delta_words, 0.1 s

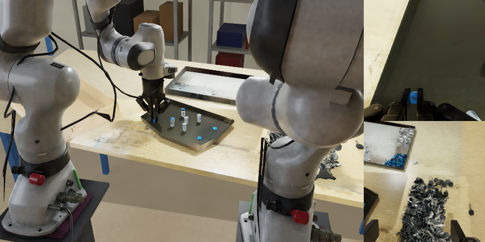R 358 284 947, 11 87 48, 98 -3 -17, 88. L -105 669 1138, 0 100 0, 98 0 -20, 12. Camera 684, 0 51 86, 100 0 0

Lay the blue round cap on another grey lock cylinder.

L right 8 up 35 near 3 tipaway 0 close 12
